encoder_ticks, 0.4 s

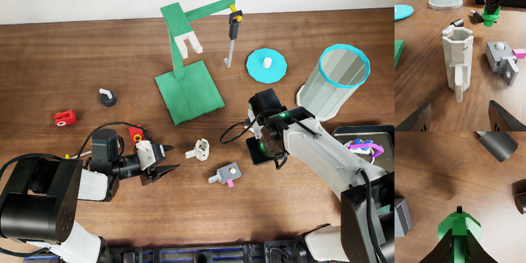R joints 18 87 50 -49 1 5, 247 -167 67, 8 1 -100, 26 -97 1, 10. L joints -7 99 17 38 60 41, 251 69 65, 26 -91 -34, -96 -27 0, 49. Camera -1 5 890, 36 0 -93, -4 -100 -1
2257,3041,2617,1495,2062,2100,10,1966,3177,2246,2486,2736,2517,49

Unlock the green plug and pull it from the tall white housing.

2255,3081,2578,1530,2062,2098,0,1966,3176,2245,2486,2736,2517,50
